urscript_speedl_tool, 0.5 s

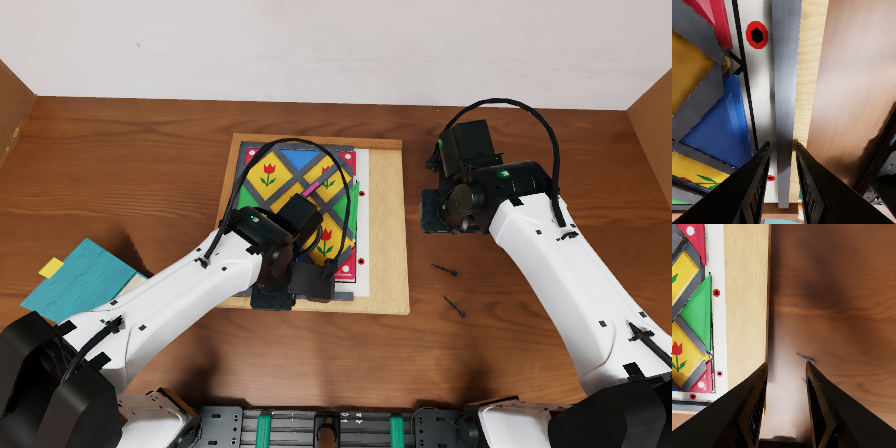R 191 582 294, 0 94 33, 100 0 1, 38. L -90 659 176, -1 100 0, -4 0 -100, 25. Camera 751, 1 90 43, 100 -2 0

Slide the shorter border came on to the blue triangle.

speedl(in_tool([0.000, 0.000, 0.000, 0.00, 0.00, 0.00]), a=5) # right
rq_move(147) # right
speedl(in_tool([-0.003, 0.003, -0.042, 0.15, 0.10, 0.00]), a=5) # left
rq_move(188) # left
